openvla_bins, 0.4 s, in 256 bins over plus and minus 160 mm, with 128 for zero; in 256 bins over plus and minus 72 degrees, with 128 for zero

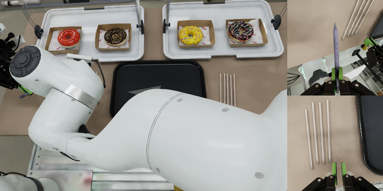R -192 29 727, 9 27 96, 99 11 -13, 14. L -374 -16 688, 54 72 43, 83 -41 -38, 9. Camera 712, -7 -43 -90

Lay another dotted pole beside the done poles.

114 128 130 128 128 128 42 128 128 128 128 128 128 0
